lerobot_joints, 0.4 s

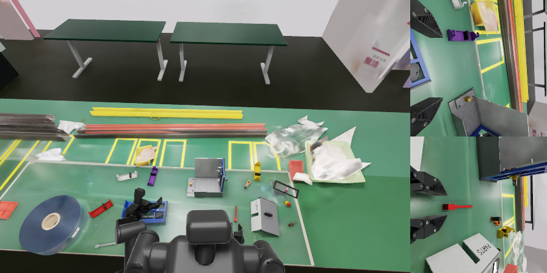R joints 51 -19 21 -124 -10 0 -34, 251 -190 30, 87 -10 -49, -11 -99 0, 39. L joints 23 12 27 -154 -5 73 -48, 367 324 189, 77 -23 -60, -27 -96 3, 108. Camera -105 0 1324, 64 2 -77, 4 -100 1
{"right_j1.pos": 51.2, "right_j2.pos": -19.2, "right_j3.pos": 21.4, "right_j4.pos": -123.9, "right_j5.pos": -10.3, "right_j6.pos": 0.3, "right_j7.pos": -33.9, "right_grip.pos": 36, "left_j1.pos": 22.9, "left_j2.pos": 12.0, "left_j3.pos": 27.5, "left_j4.pos": -153.8, "left_j5.pos": -4.9, "left_j6.pos": 73.2, "left_j7.pos": -47.5, "left_grip.pos": 100}

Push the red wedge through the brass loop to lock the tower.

{"right_j1.pos": 47.1, "right_j2.pos": -19.7, "right_j3.pos": 21.8, "right_j4.pos": -121.7, "right_j5.pos": -12.4, "right_j6.pos": 1.5, "right_j7.pos": -34.3, "right_grip.pos": 35, "left_j1.pos": 22.9, "left_j2.pos": 12.0, "left_j3.pos": 27.5, "left_j4.pos": -153.8, "left_j5.pos": -4.9, "left_j6.pos": 73.2, "left_j7.pos": -47.5, "left_grip.pos": 100}
